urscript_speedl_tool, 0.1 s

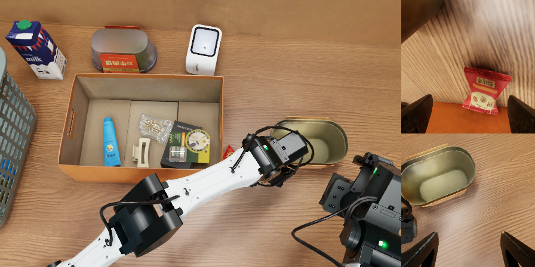R 301 707 151, 22 82 53, 92 1 -39, 60. L 119 867 265, -5 92 39, -41 33 -85, 68. Camera 923, 0 93 36, 100 0 0

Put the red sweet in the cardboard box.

speedl(in_tool([0.000, 0.000, 0.000, 0.00, 0.00, 0.00]), a=5) # right
rq_move(93) # right
speedl(in_tool([-0.014, 0.019, 0.025, -0.21, -0.21, 0.21]), a=5) # left
rq_move(71) # left
